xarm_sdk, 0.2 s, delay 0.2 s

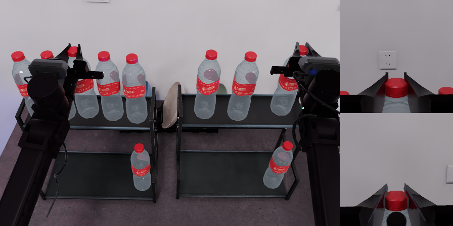R 547 -345 559, 97 -4 22, -4 -100 0, 23. L 527 229 559, 97 -6 22, -6 -100 0, 23. Camera -129 -7 1030, 68 0 -73, 0 -100 1
right.set_servo_cartesian([546.8, -344.7, 558.9, 0.4, -77.1, 177.4])
right.set_gripper_position(210)
left.set_servo_cartesian([526.8, 229.3, 559.1, -1.0, -77.2, 177.6])
left.set_gripper_position(211)

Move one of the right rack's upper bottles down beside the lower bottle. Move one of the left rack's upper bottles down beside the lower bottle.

right.set_servo_cartesian([544.5, -344.7, 562.3, 0.2, -76.5, 177.6])
right.set_gripper_position(96)
left.set_servo_cartesian([526.4, 229.7, 559.8, -1.1, -77.1, 177.7])
left.set_gripper_position(87)
